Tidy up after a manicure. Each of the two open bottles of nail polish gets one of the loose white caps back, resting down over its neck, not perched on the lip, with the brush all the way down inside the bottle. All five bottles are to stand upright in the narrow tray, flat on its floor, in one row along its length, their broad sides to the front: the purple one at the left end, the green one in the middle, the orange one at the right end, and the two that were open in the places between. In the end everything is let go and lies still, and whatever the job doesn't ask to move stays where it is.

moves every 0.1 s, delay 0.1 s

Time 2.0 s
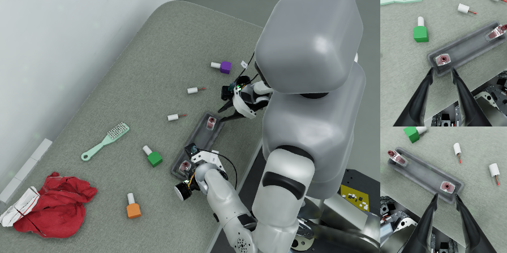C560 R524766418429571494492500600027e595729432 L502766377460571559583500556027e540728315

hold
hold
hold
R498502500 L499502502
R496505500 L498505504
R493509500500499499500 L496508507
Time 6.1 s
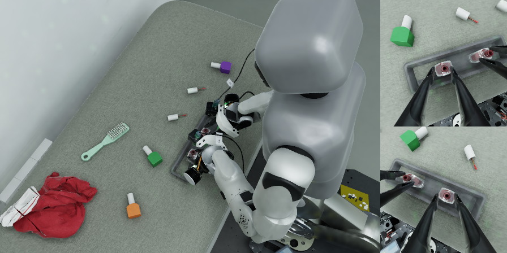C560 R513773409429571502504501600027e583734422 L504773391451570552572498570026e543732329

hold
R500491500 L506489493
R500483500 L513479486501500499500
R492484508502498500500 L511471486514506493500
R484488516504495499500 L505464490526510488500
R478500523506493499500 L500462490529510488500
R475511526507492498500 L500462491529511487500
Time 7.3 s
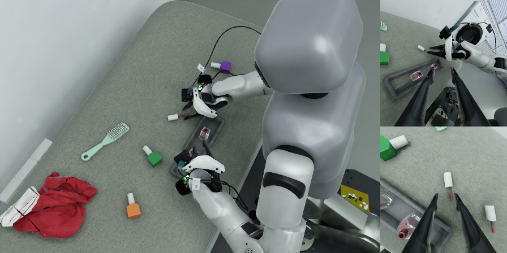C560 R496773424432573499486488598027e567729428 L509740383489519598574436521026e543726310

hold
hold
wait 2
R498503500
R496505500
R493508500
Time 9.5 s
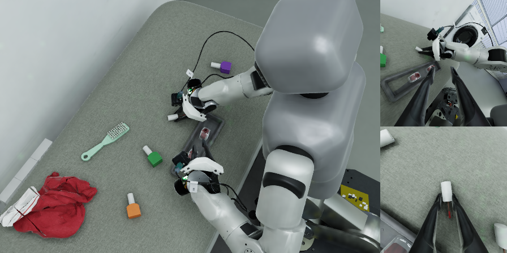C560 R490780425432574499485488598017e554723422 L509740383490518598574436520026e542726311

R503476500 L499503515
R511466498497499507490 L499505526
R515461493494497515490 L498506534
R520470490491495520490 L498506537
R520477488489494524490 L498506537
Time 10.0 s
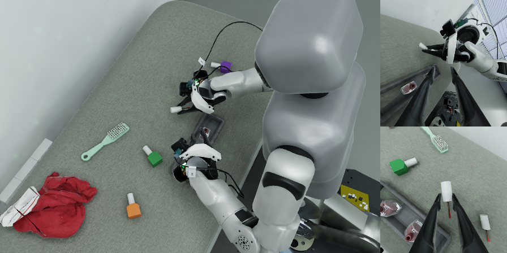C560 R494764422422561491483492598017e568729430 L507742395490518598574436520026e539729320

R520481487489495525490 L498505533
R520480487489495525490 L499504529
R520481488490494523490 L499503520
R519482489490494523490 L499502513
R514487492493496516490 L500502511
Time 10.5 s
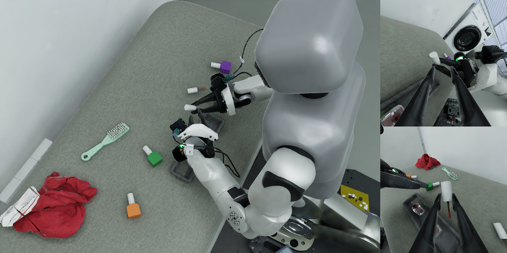C560 R504751415405514473473503596017e583731431 L506745409490518598574436520026e536731333

R509494496496498508490 L501501511
R504497498498499505490 L500501510
L500501509
L500500507
L501500505
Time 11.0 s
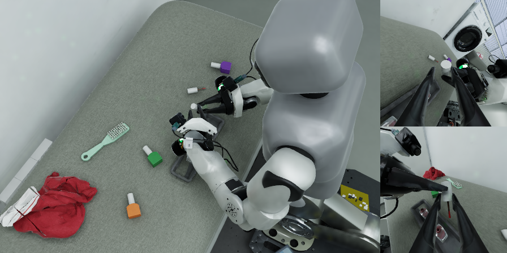C560 R507748413405500470470505595017e586731430 L505746414490518598574436520026e535731338

L501500503
hold
hold
hold
L501499502500500500475
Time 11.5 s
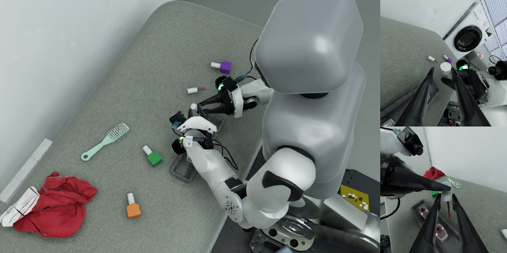C560 R507749413405501470470505595017e586731430 L505746414490518598574436520026e535731339

L502499503500500500475
L500500501500500500485
L500499501500500500486
L500499501500500500486
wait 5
R500499499500500500514
R500499499500500500511
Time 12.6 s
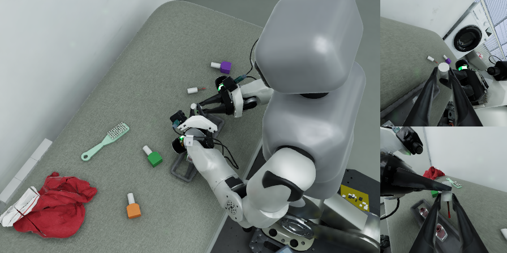C560 R507749413405501470470505595018e586731430 L506746415490518598574436520016e535731339

R500499499500500500507
hold
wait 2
R513500504
R525500508
R518512524503502487500 L503502498498498506490
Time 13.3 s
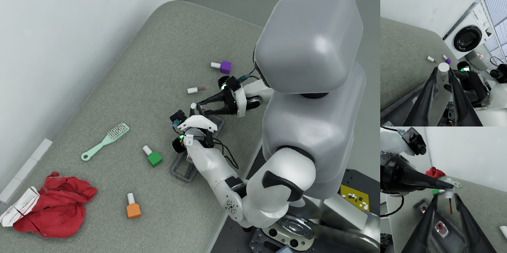C560 R511748414405500470470505595027e588730431 L506746415490518598574436520016e535731339

R507522536506503474500 L506504496496497512490
R500523539508504472500 L510508493494495519490
R495523539509504472500 L513509492492494526490
R493524541509504471500 L515510491491494527490
R493522541508504471500 L514509491491494527490
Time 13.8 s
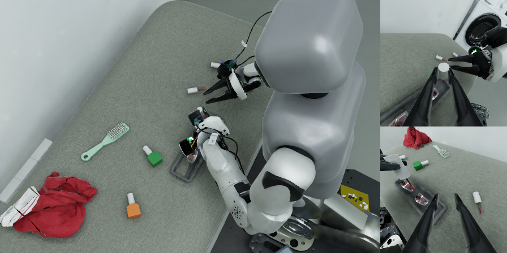C560 R513761432415549479479506598027e588726439 L510748413474523594589468533016e539732335

R493521539508504472500 L514510491492494525490
R493520537508504474500 L513512492493494524490
R494514526505503482500 L507514496496497513490
R495507516503502489500 L502515499e497500503
R497503508501501495500 L499511500
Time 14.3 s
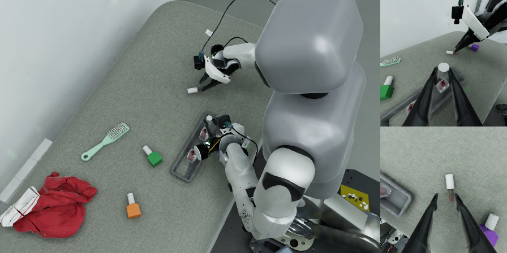C560 R510773450447584493487500599027e574723442 L515755410457521588590505543016e544733333

R498499503 L499508500
L500504500
hold
hold
hold
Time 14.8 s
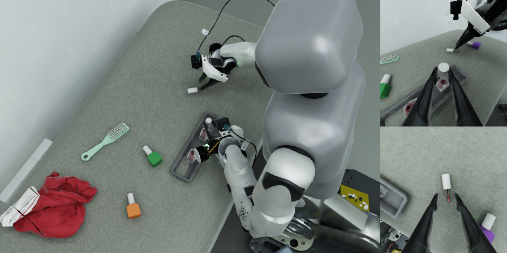C560 R510773450447585493487500599027e572722442 L515757409457521588590506543016e543733334

R499500501
R498502501 L500501500499501501490
R497504500 L500503500
R497505498 L499506500
R497505498 L499506501
R497505499 L500505501
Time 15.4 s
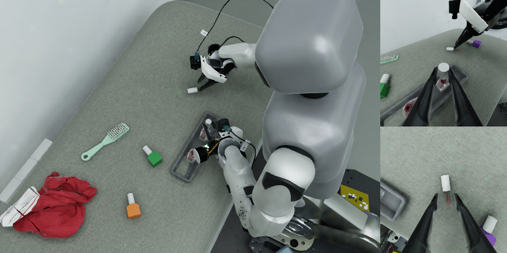C560 R509774450447584493487500599027e570722441 L515759410458522588591507542016e543733334

R496505499 L500506501
R496506499 L499508501
R496506499501500500500 L499509501
R497505499 L499509501
R497505498 L499508501
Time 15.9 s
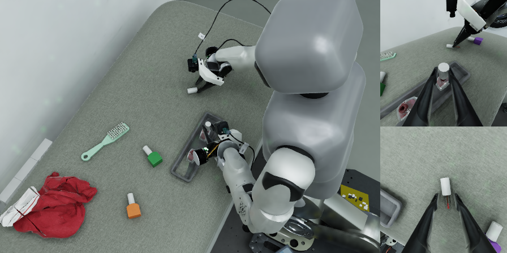C560 R507777450447584494487500599027e566722439 L515763410458522588591507542016e543733337

R497505499 L498507501
R496505499 L498507501
R496505499 L499506501
R497503499 L500504500
R499502499 L499502500
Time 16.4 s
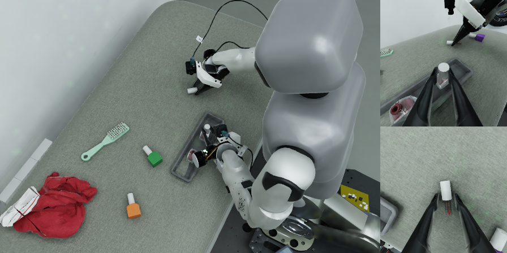C560 R505779450447584494487499599027e562722437 L514767410458522588591507542016e542733339

Le495499501
hold
hold
hold
hold
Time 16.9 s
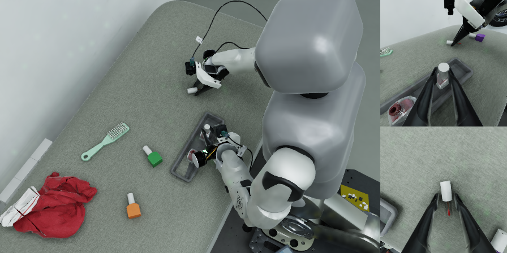C560 R505780450447585494487499599027e562722437 L514767410458522588591507542016e541733340

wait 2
R500500500500500500474 L500500500500500500514
R500500500500500500474 L500500500500500500512
R500500500500500500485 L500500500500500500508
R500500500500500500485
R500500500500500500485
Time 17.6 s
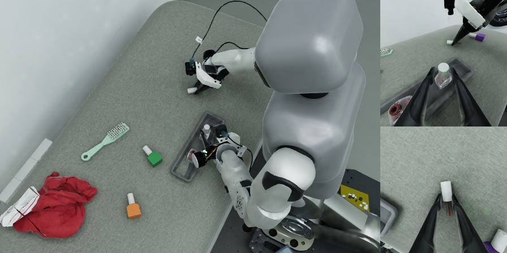C560 R505780450447585494487499599016e563722437 L514767410458522588591507542026e541733339

hold
R501487500 L502493497
R502475500 L504486493
R505467490496498508490 L502478492503501488500
R505462477492495515490 L497472493506502477500
R506471468489493519490 L491471495508503472500
R504479462486492523490 L489472497509504468500
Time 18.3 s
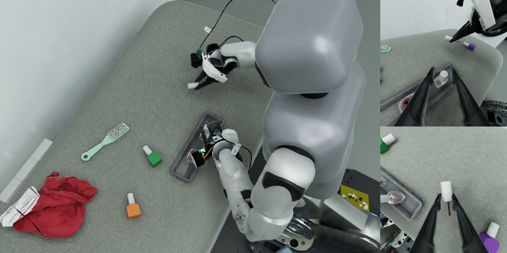C560 R506764442435574483481506598016e575723442 L513756407465525590590482540026e540732331

R504483460485492524490 L488472498509503468500
R504482460486493524490 L488472499509503469500
R503482460486493523490 L491485512506502482500
R503483462486492522490 L493499524503501496500
R503488473490494516490 L497503524
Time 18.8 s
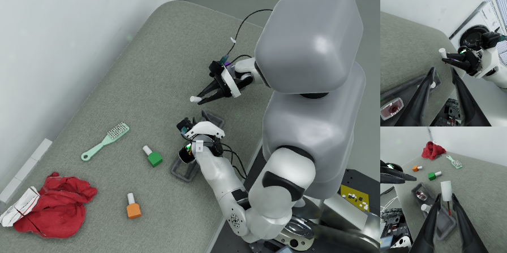C560 R507753421415530457461519590016e584727438 L508746409482525595572438530026e537731331

R502494484494497509490 L498502518
R501498492497499504490 L499502512
R501501498 L500501508
L500500504
L501499502
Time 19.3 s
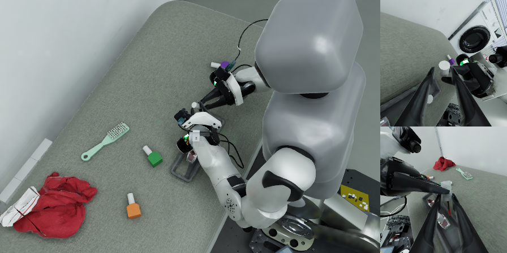C560 R508750415414515451455520587016e585729435 L507748416483524595572437529026e535731339

hold
hold
L501499501500500500474
L501499501500500500474
L501499501500500500485
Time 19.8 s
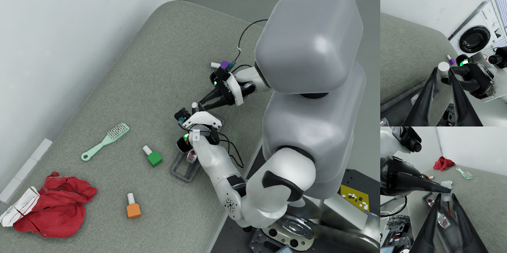C560 R508750415414515451455521587016e585729435 L507748417482524595572437529016e535731339

L500500501500500500486
L500500500500500500486
hold
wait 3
R500500499500500500526
R500500499500500500526
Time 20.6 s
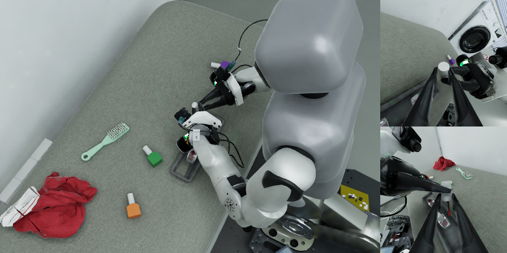C560 R508750415414515452455521587022e585729435 L507747417482524595572437529016e535731339

R500500500500500500519
hold
hold
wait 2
R512498507
R525496514
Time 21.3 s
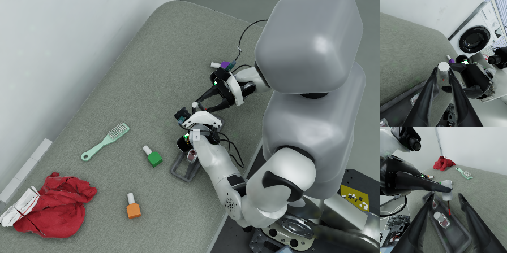C560 R509750416414515451455521587041e586728435 L507747417482524595572437529016e535731339

R529509535504507489500 L500501492498498505490
R529520552507514479500 L499503485496496511490
R527524558508516476500 L500505475493493519490
R525527559508517475500 L500506467491490525490
R524527560509517475500 L501507464490489525490
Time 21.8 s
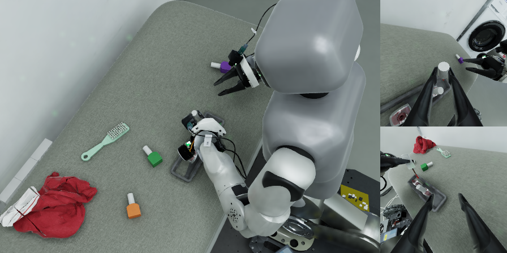C560 R523758439415545472479522595041e596721443 L506749408468527591581458541016e537731332

R524526560508517475500 L500506464490489525490
R522524558508517476500 L500507467491491524490
R522523556508516477500 L500509469491491522490
R515516540506511484500 L500512483495495512490
R508509525504507491500 L501514496
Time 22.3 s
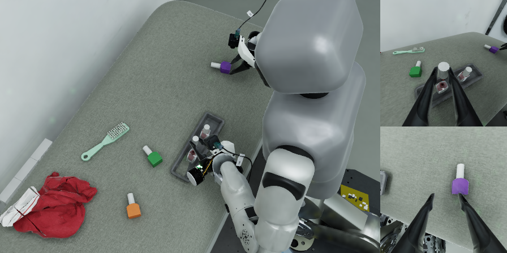C560 R535772469440580504516507598041e593718448 L505753391441522578580503560016e543730320

R503504511502504496500 L500510501
R500500503 L500506502
L500502502
hold
hold
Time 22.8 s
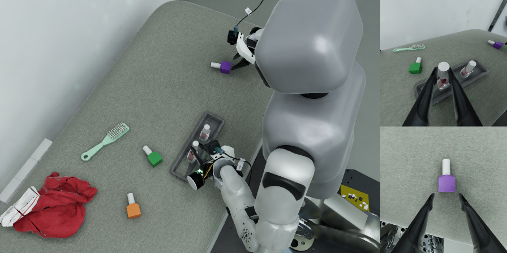C560 R536774473445583509521503598041e591718448 L505757391441522577580504560016e544731321

hold
R499501500 L500500501
R499502500 L500501501
R498503500 L500502501
R497504501 L499503502499500500490
R497505501 L499504501
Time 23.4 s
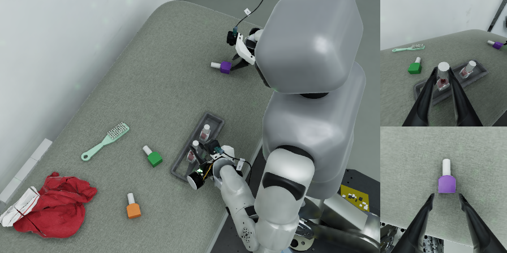C560 R535775473445583509521503598041e590719448 L505758391441522578580504560016e543731322

R497505500 L499505500
R496504500 L500506501
R496504501 L500506501
R497504501 L499507500
R497505500 L499509500
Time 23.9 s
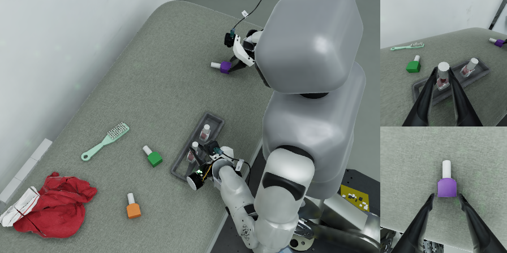C560 R534777473445583509521503598041e587720447 L505760391441522577580504560016e543731323

R497505500 L499509501
R497504501 L499509501
R497504501 L499509501
R497505500499500499500 L499509501
R497504500 L499508500
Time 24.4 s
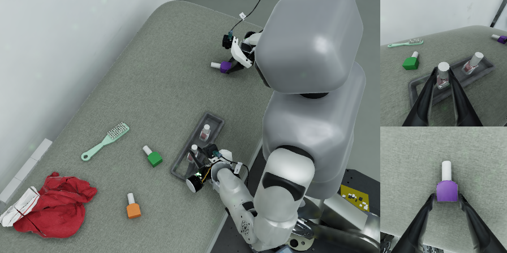C560 R533779474445583509521504598041e583721446 L505765392441522577580504560016e543732326

R496504501 L499507500
R497503501 L500504500
R498502500 L500502500
hold
hold
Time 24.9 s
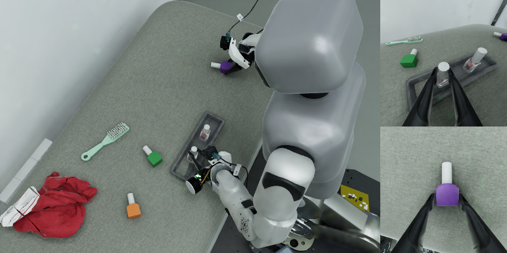C560 R531781474446584508521504598041e580721445 L504767392441522577580504560016e543732328

hold
hold
R500500500500500500460 L500501500500500500514
R500500500500500500460 L500501500500500500511
R500500500500500500467 L500500500500500500508
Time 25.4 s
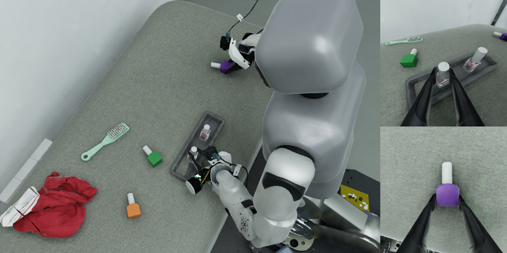C560 R531781474446584508521504598034e580721446 L504768392441522577580504560022e543732328

R500500500500500500467
R500500500500500500467
hold
R502487500 L502493497
R503475500 L505487494
R498468487504499505490 L503480500496501489500
R490464472507497511490 L500474509493502479500
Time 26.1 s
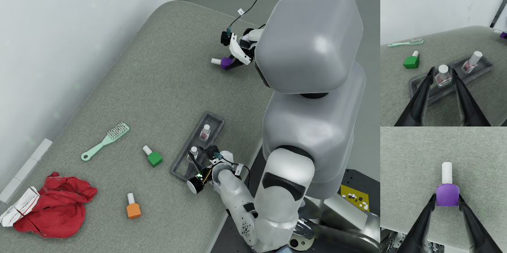C560 R530772472443581510521502598034e587720446 L506763391443530577580499559026e542732325

R484473458509495514490 L496471516494502474500
R479482452511495517490 L493473520493502471500
R476486447510494518490 L492472523493502471500
R476485447510494518490 L492472524493502471500
R476484447510494518490 L492471524493502470500
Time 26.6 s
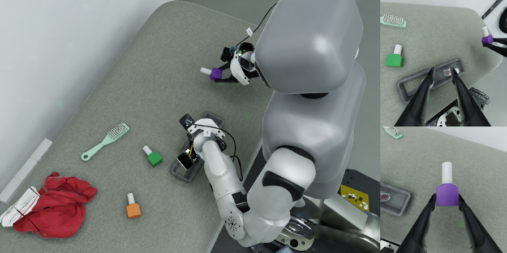C560 R520761449421559517513489598034e594723442 L504751400470562573574467559026e534730330

R475484448510495518490 L491472523493502470500
R475484450510495518490 L492473524493502471500
R476484452510495518490 L493475525492502471500
R483489466507496512490 L497494523496501484500
R490493479504498507490 L501512519500499497500
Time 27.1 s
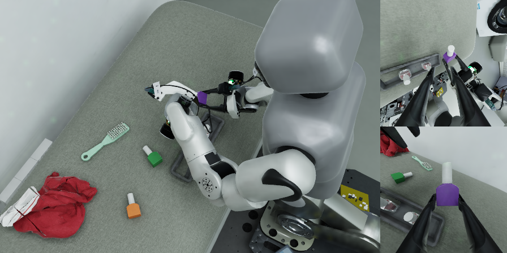C560 R508752422405525517510473596034e588731430 L500739414512576564550440562026e520720349

R495497491502499504490e498505487 L503517513
R499500497e502503490 L502513510e498495506
R501502501 L501508507e496495503
L499506503
L500503502
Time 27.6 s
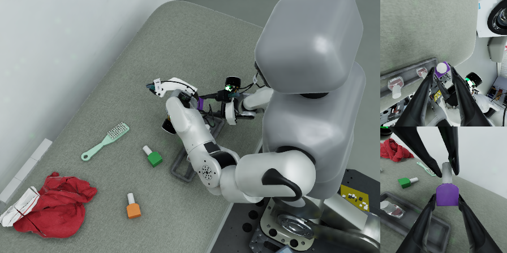C560 R506751419404521516510472595034e587733426 L501745419512576564549439563026e520719354

hold
hold
hold
L500500500500500500475
L500500500500500500475
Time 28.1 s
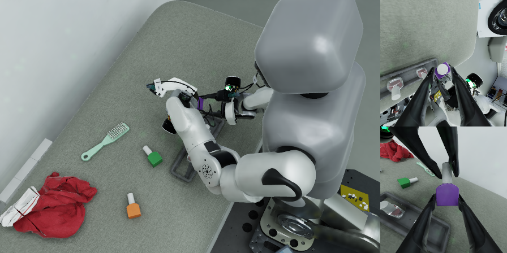C560 R506751420404521516510472595034e587733426 L501745419512576564549440563021e520718354

L501499501500501500486
L501500501500501500486
L501500500500500500486
hold
hold
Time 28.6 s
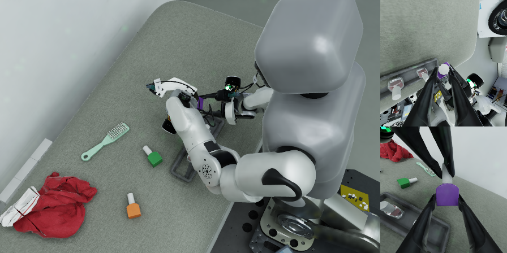C560 R506751420404521516510472595034e587733426 L501745419512576563549440563015e520718354

hold
hold
R501500500500500499514
R501500500500500499508
R500500500500500500507
hold
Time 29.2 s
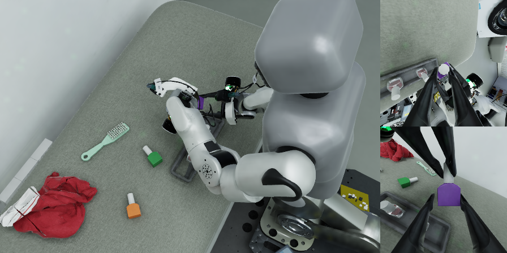C560 R507751419404522516510472596041e587732426 L501745419512576564549440563015e520718354

hold
hold
R513497498
R526494495
R518492497489499490500 L498502491500502507490
R504489501478499481500 L497505481500504514490
